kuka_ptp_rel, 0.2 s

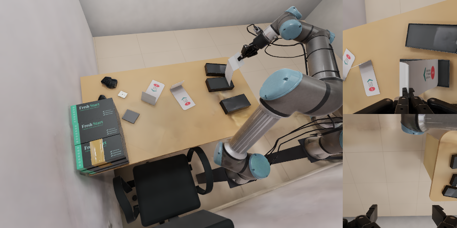R joints 1 -131 77 -37 -61 -88, 262 -358 578, 49 0 -87, 0 100 0, 88. L joints 55 -68 71 -79 -69 -215, 612 151 281, 2 42 -91, -4 -91 -42, 3. Camera 30 834 949, 39 -22 -89, -25 -96 12

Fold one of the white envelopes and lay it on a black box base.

L: PTP_REL {A1 -0.76, A2 0.62, A3 -0.28, A4 -0.09, A5 -0.19, A6 -0.78}
L: GRIP(0.0)
